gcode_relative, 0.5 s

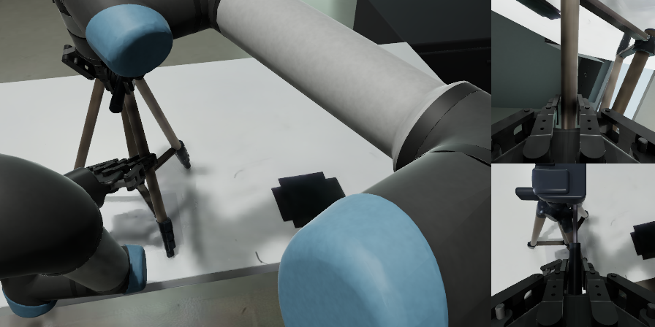R 669 174 367, 42 -7 -90, -17 -98 0, 16. L 691 159 191, 62 -78 -11, 71 62 -35, 19. Camera -65 107 804, 75 -13 -64, -17 -99 0

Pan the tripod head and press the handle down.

T1 G91 G1 X5.1 Y12.4 Z-14.9 A-0.1 B0.1 C-8.1 S0.0
T2 G91 G1 X0.0 Y0.0 Z0.0 A0.0 B0.0 C0.0 S0.0
